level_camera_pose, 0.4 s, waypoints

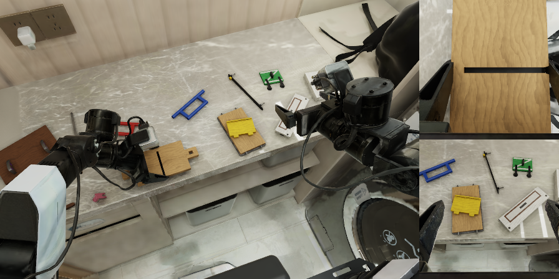R 190 444 359, -30 46 84, 94 -1 33, 101. L -131 645 323, 67 70 24, 34 0 -94, 90. Camera 675, 0 85 52, 100 0 0
R548611340470546584594499533101 L467661331567570524534500406090

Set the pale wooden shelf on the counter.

L467663331567570524534500406049
